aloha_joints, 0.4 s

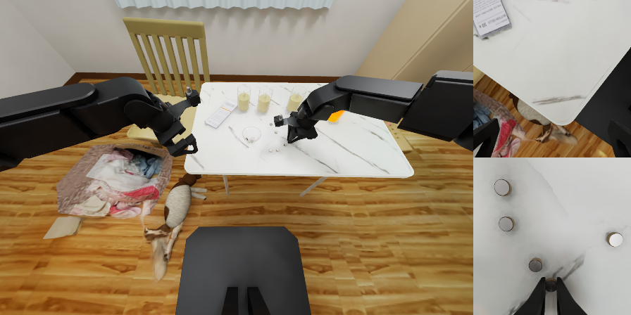R joints -68 38 91 -77 -54 50 50, 555 -176 14, -2 20 -98, 100 7 -1, 10. L joints 63 -55 -80 118 71 7 -67, 484 171 121, 19 -28 -94, -82 -57 0, 99. Torso joints 120. Base. Camera 218 24 468, 50 0 -87, 0 -100 0
[1.095, -0.953, -1.388, 2.062, 1.238, 0.126, -1.170, 0.99, -1.183, 0.664, 1.585, -1.341, -0.944, 0.868, 0.880, 0.10, 0.120, 0.000, 0.000, 0.000]

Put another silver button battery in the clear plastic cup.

[1.095, -0.953, -1.388, 2.062, 1.238, 0.126, -1.170, 0.99, -1.237, 0.664, 1.585, -1.395, -1.069, 0.837, 0.989, 0.04, 0.120, 0.000, 0.000, 0.000]
